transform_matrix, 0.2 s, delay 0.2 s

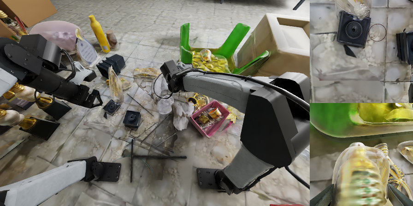R 435 -148 104, 61 -50 -62, -36 -87 34, 52. L 255 291 198, 24 -7 -97, -26 -97 1, 97. Camera 53 4 541, 50 5 -87, 5 -100 -2
right matrix: 0.705 -0.363 0.609 0.435 -0.014 -0.866 -0.500 -0.148 0.709 0.344 -0.616 0.104; gripper: 0.052
left matrix: 0.936 -0.261 0.236 0.255 -0.252 -0.965 -0.071 0.291 0.246 0.007 -0.969 0.198; gripper: 0.097

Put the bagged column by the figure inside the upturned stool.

right matrix: 0.709 -0.357 0.608 0.435 -0.007 -0.865 -0.501 -0.152 0.705 0.351 -0.616 0.103; gripper: 0.047
left matrix: 0.936 -0.262 0.235 0.256 -0.252 -0.965 -0.071 0.291 0.246 0.008 -0.969 0.198; gripper: 0.098
